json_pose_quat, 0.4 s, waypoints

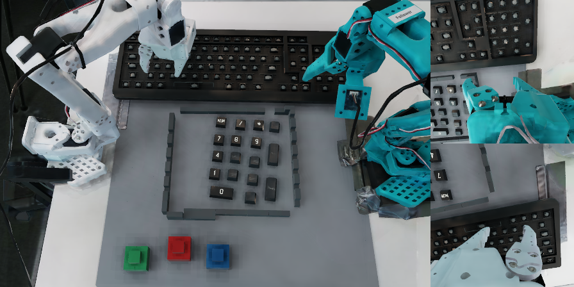R -125 -123 81, 1 0 -100, -15 -99 0, 40. L -122 142 78, -2 1 -100, 5 100 1, 57. Camera 228 -9 582, -42 -5 -91, -8 100 -1
{"right": {"position": [-0.125, -0.123, 0.081], "rotation": [0.000, 0.997, -0.075, 0.005], "gripper": 0.040}, "left": {"position": [-0.122, 0.142, 0.078], "rotation": [0.011, -0.024, -1.000, -0.006], "gripper": 0.057}}

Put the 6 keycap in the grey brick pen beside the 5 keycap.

{"right": {"position": [-0.124, -0.123, 0.080], "rotation": [0.002, 0.997, -0.074, 0.007]}, "left": {"position": [-0.142, 0.165, 0.078], "rotation": [0.009, -0.025, -1.000, 0.003]}}
